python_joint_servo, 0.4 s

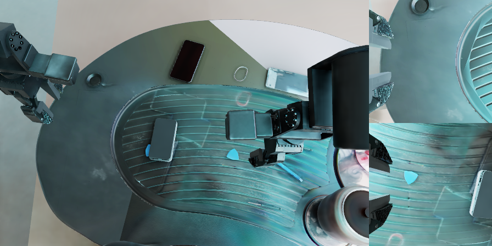R joints 38 -134 -32 -136 -78 41 9, 352 -181 70, 16 18 -97, 99 -6 15, 37. L joints -127 48 -138 -103 31 27 -62, 479 285 95, 1 -1 -100, -97 23 -1, 39. Camera 156 -5 706, 38 -3 -92, -8 -100 0
right.servo_j([0.658, -2.345, -0.560, -2.380, -1.362, 0.717, 0.154])
right.gripper.move(0.037)
left.servo_j([-2.223, 0.839, -2.401, -1.798, 0.536, 0.465, -1.077])
left.gripper.move(0.039)

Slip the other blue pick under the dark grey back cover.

right.servo_j([0.774, -2.545, -0.624, -2.272, -1.355, 0.719, 0.233])
right.gripper.move(0.036)
left.servo_j([-2.223, 0.842, -2.403, -1.799, 0.535, 0.464, -1.077])
left.gripper.move(0.040)
